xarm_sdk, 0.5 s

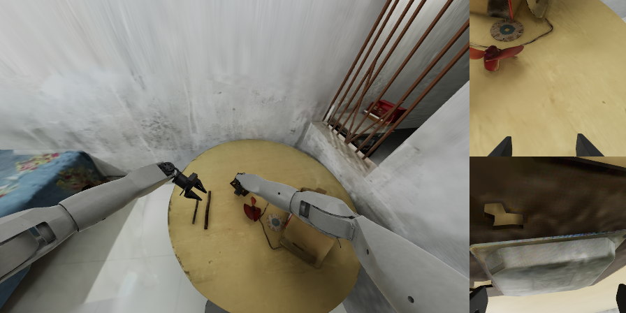R 750 -15 32, 54 -14 -83, 49 86 17, 90. L 514 222 235, -32 -79 -53, -93 37 1, 43. Base. Camera 156 62 817, 74 0 -67, 0 -100 0
right.set_servo_cartesian([750.1, -15.0, 32.1, 168.5, 32.2, 144.2])
right.set_gripper_position(850)
left.set_servo_cartesian([513.7, 221.6, 234.9, 179.4, -58.2, -111.5])
left.set_gripper_position(408)
base.move(0.0, 0.0, 0.0)

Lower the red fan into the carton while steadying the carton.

right.set_servo_cartesian([739.1, -5.9, 102.5, 168.5, 23.3, 144.1])
right.set_gripper_position(848)
left.set_servo_cartesian([513.7, 221.7, 234.7, 179.3, -58.1, -111.5])
left.set_gripper_position(411)
